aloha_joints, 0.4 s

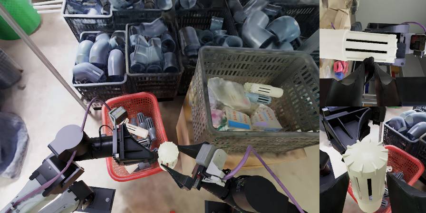R joints 66 51 57 -9 2 1, 140 -5 637, 44 90 -5, 90 -44 -1, 57. L joints -33 46 47 -4 43 -90, 139 53 634, 24 -97 -5, 6 -4 100, 15. Camera 55 25 1082, 46 3 -89, 11 -99 2
[-0.573, 0.811, 0.819, -0.077, 0.751, -1.573, 0.17, 1.160, 0.897, 0.999, -0.149, 0.039, 0.010, 0.65]

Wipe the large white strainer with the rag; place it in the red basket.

[-0.610, 0.822, 0.800, 0.006, 0.700, -1.577, 0.00, 1.162, 0.866, 0.989, -0.137, 0.026, -0.004, 0.18]
